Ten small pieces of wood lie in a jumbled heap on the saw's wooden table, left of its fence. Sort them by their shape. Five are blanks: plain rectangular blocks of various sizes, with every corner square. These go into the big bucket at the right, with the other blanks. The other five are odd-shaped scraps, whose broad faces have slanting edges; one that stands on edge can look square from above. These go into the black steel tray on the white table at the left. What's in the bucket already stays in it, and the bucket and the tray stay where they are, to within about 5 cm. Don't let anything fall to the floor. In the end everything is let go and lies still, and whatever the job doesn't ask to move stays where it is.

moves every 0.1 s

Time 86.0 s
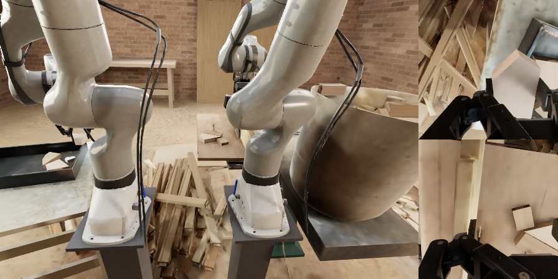C527 R537595484500600499402500479087e551465385 L364611449490599514418500443051e418466375

R483525515500493500500 L468511494
R482525515500492500500 L468511494
R483525514500492500500 L468511494
R483525514500492500500 L467511493
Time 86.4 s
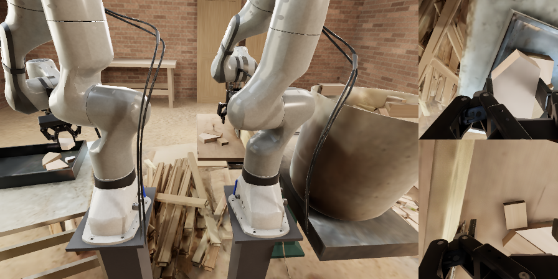C527 R530605489500600500405500468087e545466399 L351615445491599514418500443051e415468388

R483526514500492500500 L467511494
R482527514500492500500 L464512493e510514565
R483525513500493500500 L459514492e499518557
R485523512500494501500 L461515493e488519545
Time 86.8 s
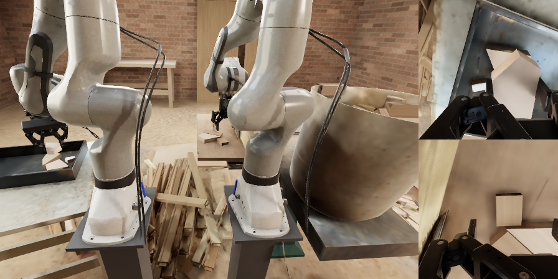C527 R523616494500600500409500458087e539469412 L337619441490599513418499443051e417472408

R492512507500496501500 L466513495
R497504502 L469509496
L468510493
L468512493
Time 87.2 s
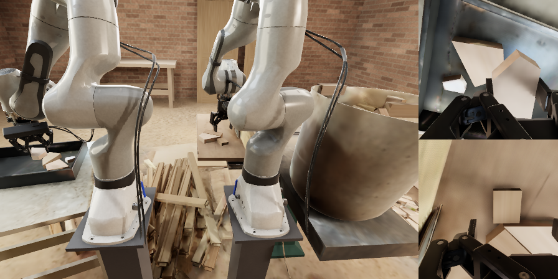C527 R521618495499600500410500456087e537470415 L323624438490599514418500443051e410479418

L482507499
L485506499
L485506498
L480508495
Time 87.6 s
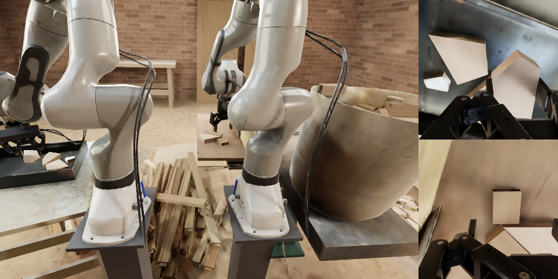C527 R521618495500600500411500455087e537470415 L316626436490599514418500443051e406483422

L486506498
L491503500
L492503500
L491504499
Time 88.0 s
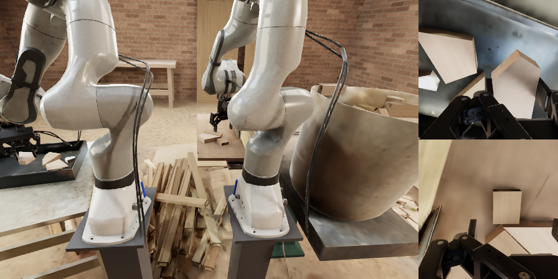C527 R521618495500600500411500455087e537470415 L312628435490599514418500443051e403485423

L492504499
L493504499
L493503499
L493503500
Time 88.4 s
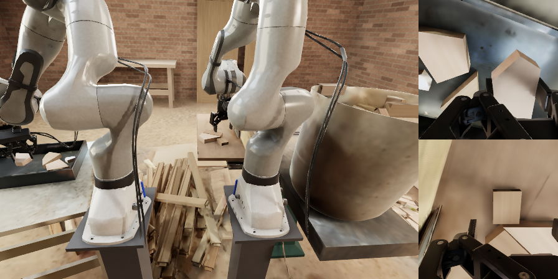C527 R521618495500600500411500455087e537470415 L309629434490599514418500443051e401487424

L495502500
L498502501
hold
hold
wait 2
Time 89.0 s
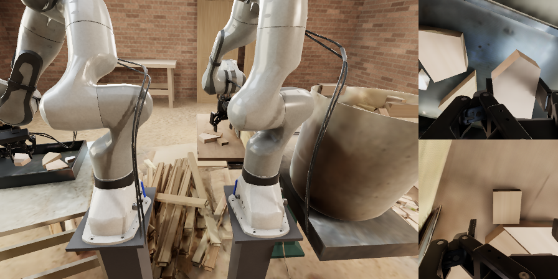C527 R521618495500600500411500455087e537470416 L308629435490599514418500443051e400488425

R500505500500500500478 L500506500
R501510500500500500478 L500511500
R500517501500500500482 L499521500
R499521501501499500493 L498526501
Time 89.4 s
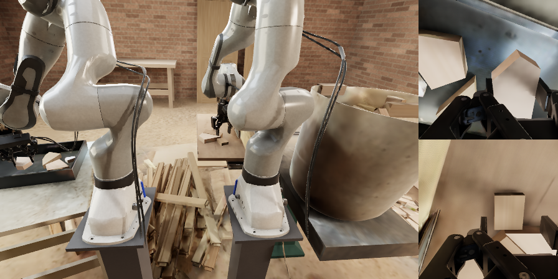C527 R522623495500600499411500455065e536472419 L308635434491599514418501443051e397491427

R499522501 L499527501
R500520500 L499525500
R500514501 L499518501
R499510502 L498514500
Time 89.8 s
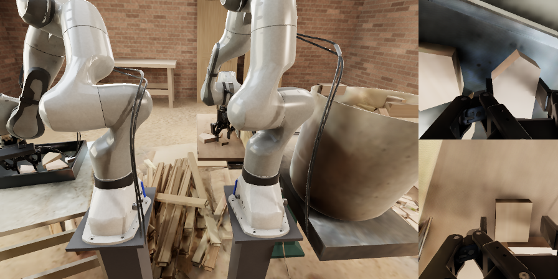C527 R522630495500600500411500455066e533475426 L308645434491599514418501443051e392497430

R499508501 L498508501
R500507500 L499506500
R500504500500500500460 L500504500500500501514
R500501501500500500460 L500502500500500501513
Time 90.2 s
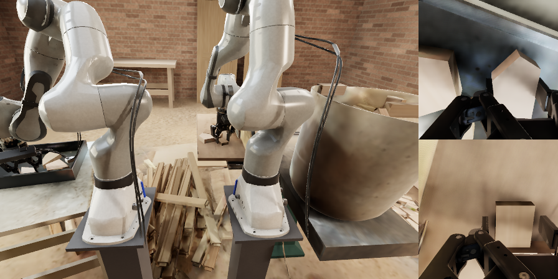C527 R521633495501600500411500455057e532476428 L308647435490599514418500443054e391499431

R500500501500500500460 L500501500500500500513
R500500500500500500460 L500500500500500500507
R500492500500500500460 L499492500
R500484500500500500460 L499483500
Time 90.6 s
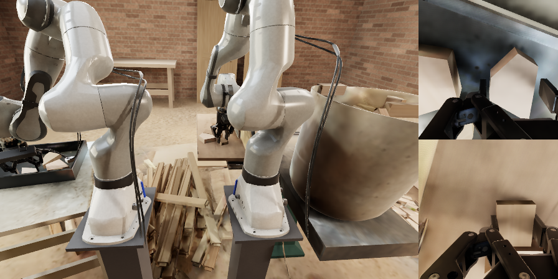C527 R521631496500600500411500455043e533475426 L307646435490598514418500443064e392498430

R500469499500500500460 L502469500
R501461498 L506462500
R505451495 L521457505498505499523
R508446492500498500490 L534457509497509498523e533462474
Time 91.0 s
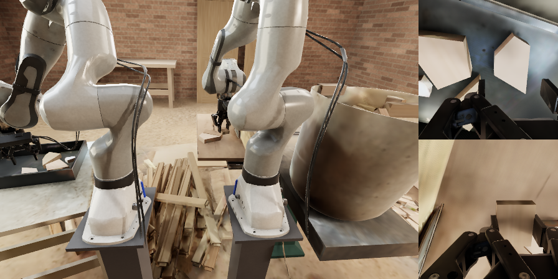C527 R522614495500600500411500454043e539469412 L312630437491599514415500448071e401487424

R518448484500491500490 L544460513497511498520e537461468
R526454477500484500490 L544463511497512498511
R532458474500483500490 L545465511496511498500
R531457475500483500490 L546465513495511498500
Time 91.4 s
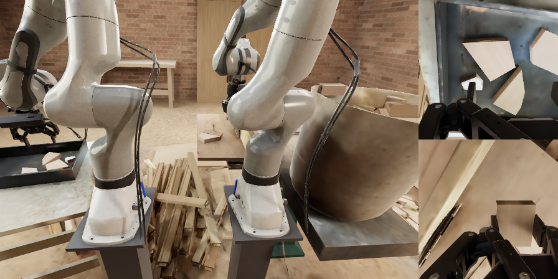C527 R533594487501600500423501436043e550465389 L330615443496599510407500464087e414474409

R530457475499483500490 L542467512496511499500
R518477485499491501490 L527479504498507499500
R518477484500491501490 L524482504498506499500
R509488491500492500490 L519486504498505500500
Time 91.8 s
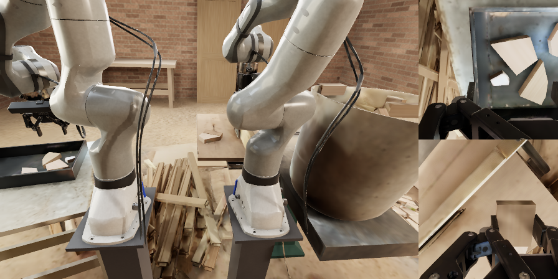C527 R542582480500600500435500424043e557468372 L341605447498600507403500475087e415467386

R519472483500491500490 L532476512497508500500
R525466478500485500490 L540470510497511499500e503501446
R531457474500484501490 L545464514496511500500
R531456473500483501490 L544466513496511500500
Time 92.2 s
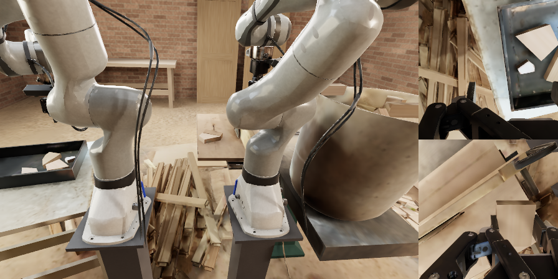C527 R553567471500600500452501412043e562474355 L358592453500600503400500491087e416468366

R523467480499486500490 L537474511496510500500
R518474485500489500490 L529478508498508500500
R509488492500494500490 L513489503499504500500
R502497496 L504497500
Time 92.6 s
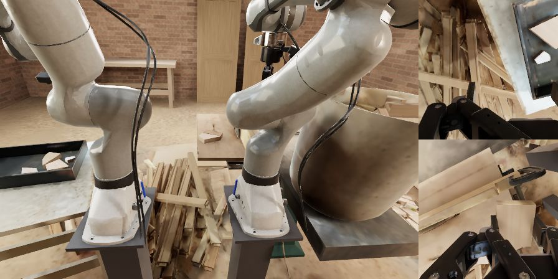C527 R560557466501600500464501407043e564479346 L367585456500600500400500501087e417469359

R498503500 L499502498
R498501501
R499500501
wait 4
R503495497 L507501503
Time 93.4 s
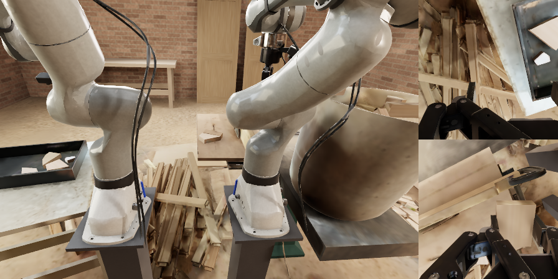C527 R559558466501600500464500407043e564480346 L367585456500600500400500501087e417469359

R507490494 L515503505500502500500
R514481488500499500490 L526506508500504500500
R519478485 L530507509500505500500
R520476484499498500490 L532507510500505500500
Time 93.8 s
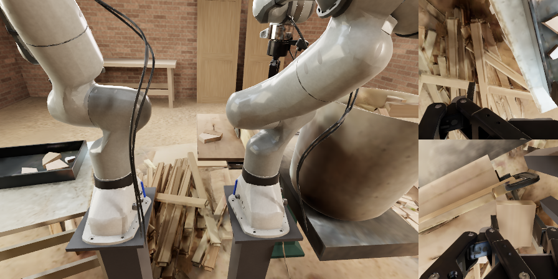C527 R565550462500600500465501406043e565483341 L378588459500600500400500507087e417469360

R519477485 L531507510500504500500
R519477486 L532507510500504500500
R520477484500499500490 L532507510500505500500
R522480482500498500490 L531507511500505500500
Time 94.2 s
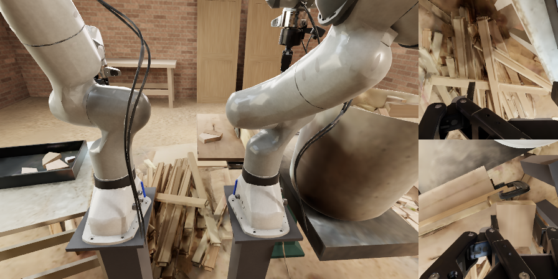C527 R573540456500600500467500406043e564486337 L392591464499600500401499515087e417468362

R523483482 L531508511500505499500
R524487482500498500490 L531508510500505499500
R525489482 L531508510500505500500
R527492480 L531508510500504500500
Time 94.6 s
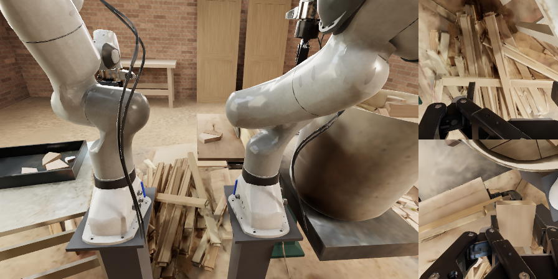C527 R583535448500600500469500405043e564490333 L405594468500600500403500522087e417467366

R527495480500498499490 L532508511500504500500
R527498480 L532508511500505500500
R527499480 L531507511500505500500
R527500480499499500490 L531508511499505500500
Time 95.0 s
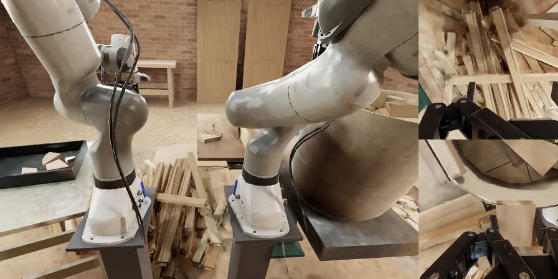C527 R595534440500600500470500404043e563494329 L418597473500600500405500530087e419466373

R527500481 L531508511499504500500
R527500481500498500490 L532508511500504500500
R527499480 L531507511500505500500
R527503479500499500490 L530507511500505500500
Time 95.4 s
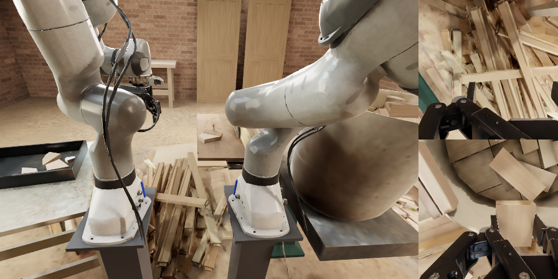C527 R606534432500600500472500404043e563497326 L432600477499600500407499537087e423466381

R526507481499498499490 L531507512500505500500
R520517486 L532509511500505499500
R514524490 L532509510499505499500
R507530495 L531508511499505500500
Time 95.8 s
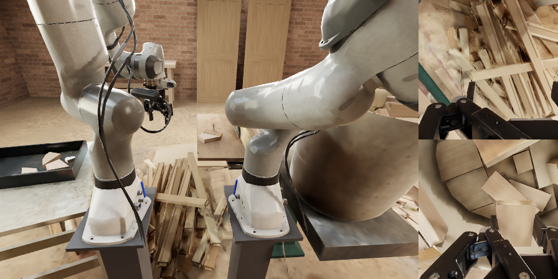C527 R614542427500600499474499403043e563500324 L445604481500600500410500544087e429466389

R503529498 L532507512500505500500
R500516499 L532508512500504500500
R501504499 L531508511500504500500
R501497499 L531508511500505500500
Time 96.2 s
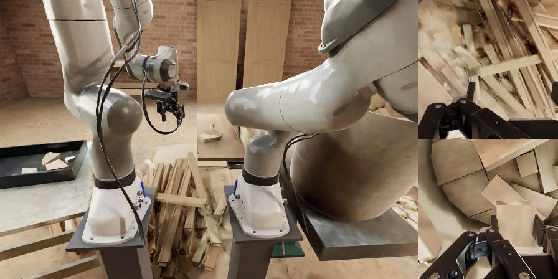C527 R614548427500600500474500403043e562502322 L459607486499600501414499551087e436467397

L532508511499505499500
L531508511499505499500
L532508512500505500500
L532508510500505500500
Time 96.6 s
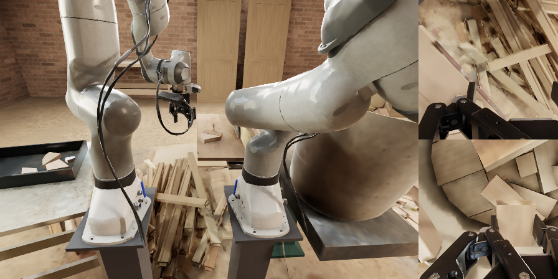C527 R614548427500600500474500403043e562502322 L472610490499600501418499557087e444470404

L532509510499505500500
L531509511499505500500
L531510511499504500500
L519506506
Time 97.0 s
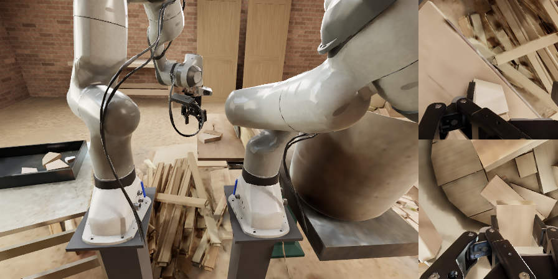C527 R614547427500600500474500403043e562502322 L485613495499600500422499563087e452473409

L515506505500502500500
L515505505500503499500
L519508506500504500500
L513507505
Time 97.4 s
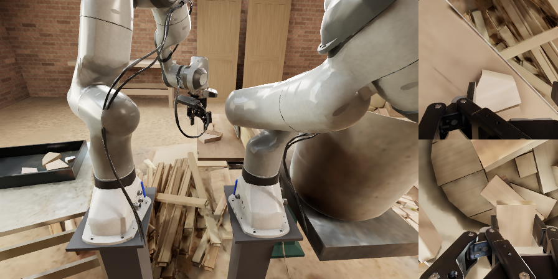C527 R614547427501600500474500403043e562502322 L491616497499600501425499566087e456476412

L509504504499501500500
L508503502499501499500
L509505502
L508505502500502500500
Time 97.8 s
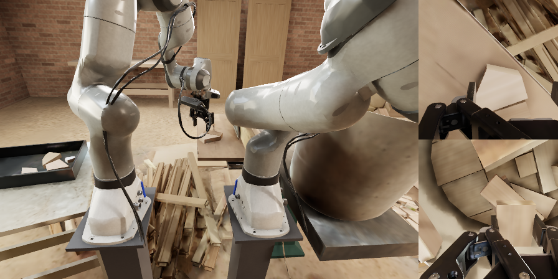C527 R614547427501600500474500403043e562502322 L494617498499600500426499567087e458477414

L507504503
L507503502
L507504503499501500500
L506503502e499503506
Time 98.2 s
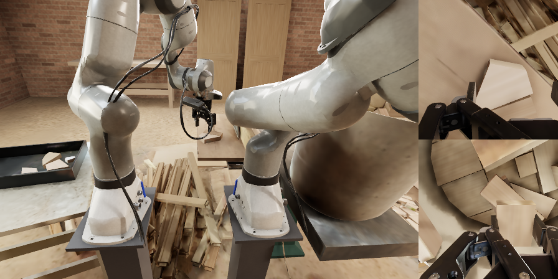C527 R614547427501600500474500403043e562502322 L497618499499600500427499569087e459478415

L503502500e497501504
hold
hold
hold
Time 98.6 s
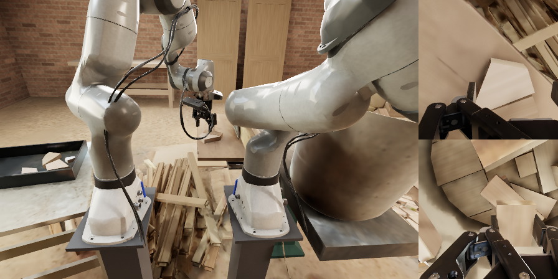C527 R614547427500600500474500403043e562502322 L497619499499600500427499569087e459479416

hold
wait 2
R500505500 L500505500
R500511500 L500510500
R501521500 L500518501
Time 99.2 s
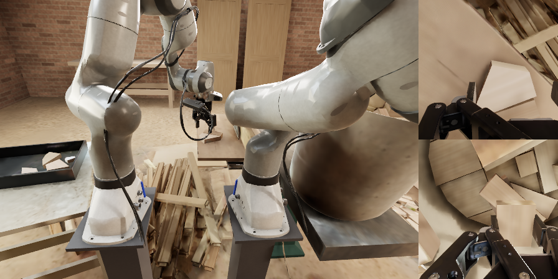C527 R614550427500600499474499403043e562502322 L497621498499600499427500568087e459480417

R502526500 L501523502
R501527501 L501523502
R500525501 L501521502
R500519500 L501515502
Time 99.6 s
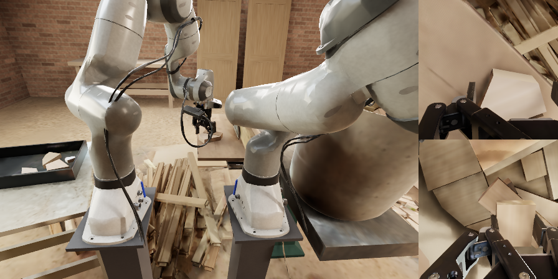C527 R614561427500600499474499403043e561504321 L496630498499600500427500568087e462484421

R501514500 L501512502
R501509500 L501508502
R501508501 L501508502
R500505501501500500514 L501505502501500499460
